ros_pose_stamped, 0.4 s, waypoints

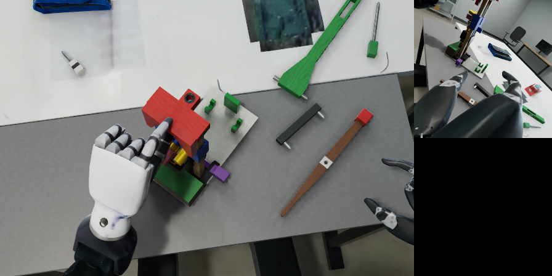R 320 -249 177, 52 84 -16, 77 -38 51, 57, tips 21 83 176, 23 157 190, 2 93 123, -16 98 125, -34 101 121. L 409 49 303, 72 -69 0, 0 1 100, 18, tips 11 93 168, 14 134 179, 20 94 118, 37 92 111, 53 94 119. Camera 182 26 1018, 27 -3 -96, -11 -99 0
right_pose: {position: {x: 0.3201, y: -0.2489, z: 0.1767}, orientation: {x: -0.543, y: -0.534, z: -0.630, w: 0.151}}
right_gripper: {position: 0.0572}
right_thumb: {thumb_x: 0.0206, thumb_y: 0.0828, thumb_z: 0.1755}
right_index: {index_x: 0.0229, index_y: 0.1570, index_z: 0.1904}
right_middle: {middle_x: 0.0017, middle_y: 0.0929, middle_z: 0.1229}
right_ring: {ring_x: -0.0162, ring_y: 0.0984, ring_z: 0.1247}
right_little: {little_x: -0.0342, little_y: 0.1008, little_z: 0.1209}
left_pose: {position: {x: 0.4088, y: 0.0494, z: 0.3032}, orientation: {x: 0.648, y: 0.278, z: 0.276, w: 0.653}}
left_gripper: {position: 0.0183}
left_thumb: {thumb_x: 0.0108, thumb_y: 0.0935, thumb_z: 0.1685}
left_index: {index_x: 0.0136, index_y: 0.1341, index_z: 0.1793}
left_middle: {middle_x: 0.0200, middle_y: 0.0938, middle_z: 0.1178}
left_ring: {ring_x: 0.0370, ring_y: 0.0920, ring_z: 0.1106}
left_little: {little_x: 0.0531, little_y: 0.0939, little_z: 0.1186}

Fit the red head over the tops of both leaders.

right_pose: {position: {x: 0.3200, y: -0.2489, z: 0.1765}, orientation: {x: -0.544, y: -0.533, z: -0.630, w: 0.151}}
right_gripper: {position: 0.0579}
right_thumb: {thumb_x: 0.0205, thumb_y: 0.0834, thumb_z: 0.1754}
right_index: {index_x: 0.0229, index_y: 0.1567, index_z: 0.1905}
right_ring: {ring_x: -0.0162, ring_y: 0.0984, ring_z: 0.1245}
left_pose: {position: {x: 0.4094, y: 0.0493, z: 0.2906}, orientation: {x: 0.650, y: 0.281, z: 0.275, w: 0.650}}
left_gripper: {position: 0.0000}
left_thumb: {thumb_x: 0.0108, thumb_y: 0.0933, thumb_z: 0.1685}
left_index: {index_x: 0.0136, index_y: 0.1339, index_z: 0.1792}
